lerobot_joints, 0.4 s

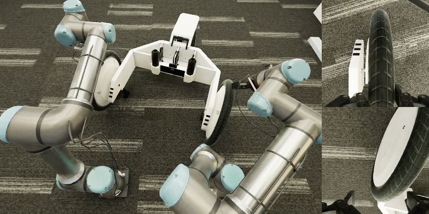R joints 46 -126 110 -94 -70 -42, 377 -365 431, 46 3 -89, -3 100 2, 88. L joints 84 -76 68 -82 -91 13, 598 381 384, 0 -1 -100, 32 95 -2, 46. Camera -104 37 1076, 50 -1 -86, -1 -100 1
{"right_j1.pos": 45.9, "right_j2.pos": -125.7, "right_j3.pos": 109.8, "right_j4.pos": -93.7, "right_j5.pos": -69.9, "right_j6.pos": -42.0, "right_grip.pos": 100, "left_j1.pos": 84.2, "left_j2.pos": -76.2, "left_j3.pos": 68.0, "left_j4.pos": -81.5, "left_j5.pos": -90.8, "left_j6.pos": 13.1, "left_grip.pos": 52}

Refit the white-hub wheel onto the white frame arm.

{"right_j1.pos": 45.9, "right_j2.pos": -125.7, "right_j3.pos": 109.8, "right_j4.pos": -93.7, "right_j5.pos": -69.9, "right_j6.pos": -42.0, "right_grip.pos": 100, "left_j1.pos": 83.2, "left_j2.pos": -76.9, "left_j3.pos": 68.9, "left_j4.pos": -81.6, "left_j5.pos": -90.8, "left_j6.pos": 12.0, "left_grip.pos": 6}
